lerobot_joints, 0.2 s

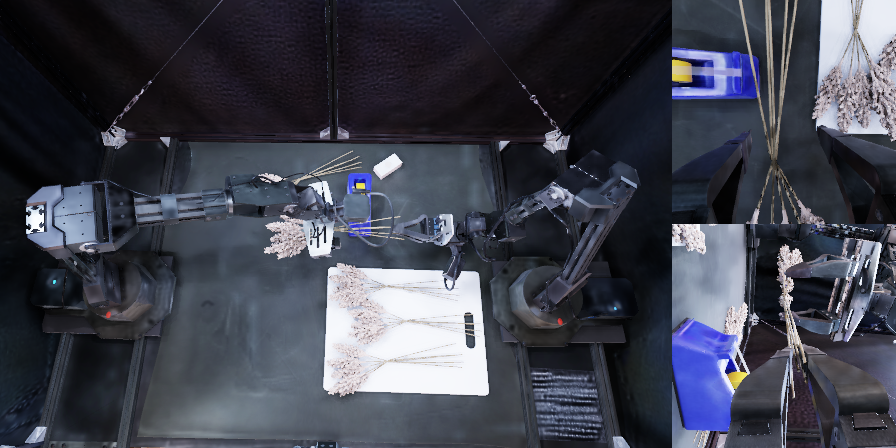R joints -53 18 65 -55 -89 -94, 133 -139 122, -5 100 3, -16 -4 99, 4. L joints 17 14 5 -7 45 16, 123 -10 124, 3 -43 -90, -100 -6 -1, 51. Camera -168 -18 971, 34 1 -94, 2 -100 0
{"right_j1.pos": -52.8, "right_j2.pos": 17.9, "right_j3.pos": 65.3, "right_j4.pos": -54.8, "right_j5.pos": -89.0, "right_j6.pos": -93.6, "right_grip.pos": 7, "left_j1.pos": 17.2, "left_j2.pos": 14.3, "left_j3.pos": 5.1, "left_j4.pos": -7.1, "left_j5.pos": 45.4, "left_j6.pos": 16.1, "left_grip.pos": 91}

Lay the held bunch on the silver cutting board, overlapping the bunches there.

{"right_j1.pos": -52.8, "right_j2.pos": 17.8, "right_j3.pos": 65.3, "right_j4.pos": -54.7, "right_j5.pos": -88.8, "right_j6.pos": -93.4, "right_grip.pos": 0, "left_j1.pos": 17.2, "left_j2.pos": 14.4, "left_j3.pos": 5.2, "left_j4.pos": -7.1, "left_j5.pos": 45.4, "left_j6.pos": 16.0, "left_grip.pos": 82}
